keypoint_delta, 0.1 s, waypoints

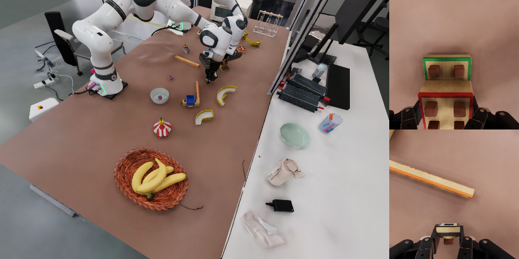R 146 799 1013, -22 97 -4, -38 -4 93, 31. L 278 823 1265, -13 97 23, -86 0 -50, 64. Camera 851, 5 81 59, 100 -7 0

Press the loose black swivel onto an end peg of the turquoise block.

R490496510500502533515503472 L501500501533499518463500478
